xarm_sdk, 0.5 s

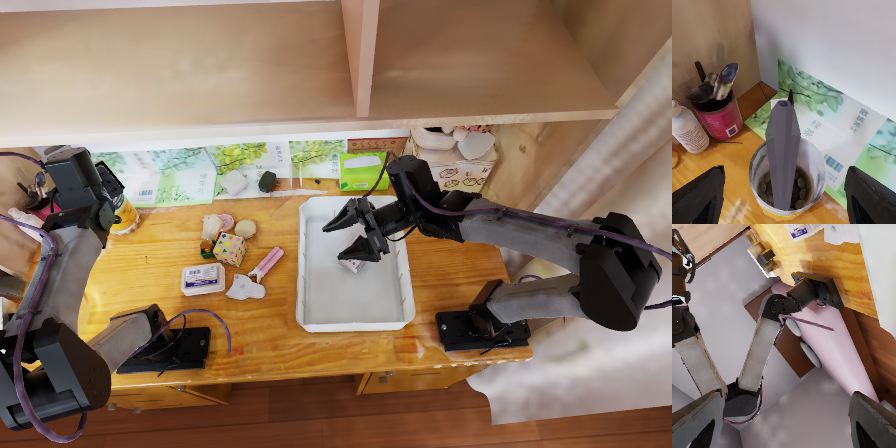R 134 -35 217, -19 92 -34, -48 -39 -78, 63. L 298 483 234, 69 56 -46, 64 -77 1, 62. Camera -202 -12 858, 50 -3 -86, -6 -100 0
right.set_servo_cartesian([133.7, -34.8, 216.9, -113.7, 31.3, -1.2])
right.set_gripper_position(601)
left.set_servo_cartesian([297.7, 482.7, 233.6, 178.4, -62.5, 40.9])
left.set_gripper_position(588)

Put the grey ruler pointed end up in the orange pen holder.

right.set_servo_cartesian([133.8, -34.7, 217.0, -113.7, 31.3, -1.2])
right.set_gripper_position(609)
left.set_servo_cartesian([294.7, 481.6, 229.4, 180.3, -62.1, 40.0])
left.set_gripper_position(598)
